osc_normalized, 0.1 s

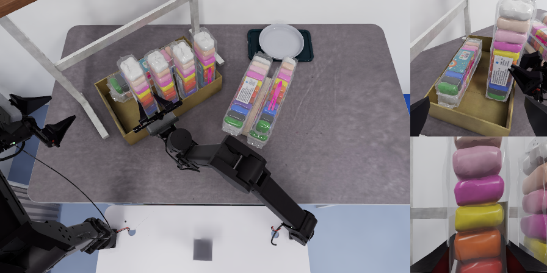R 405 160 192, 78 50 39, 54 -84 -1, 41. L 314 348 298, 69 -60 -40, -65 -76 0, 88. Camera 10 -20 868, 35 0 -94, -4 -100 -1

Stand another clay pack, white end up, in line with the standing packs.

[-0.002, -0.007, -0.048, 0.000, 0.000, 0.000, 1.00, 0.000, 0.000, 0.000, 0.000, 0.000, 0.000, -1.00]
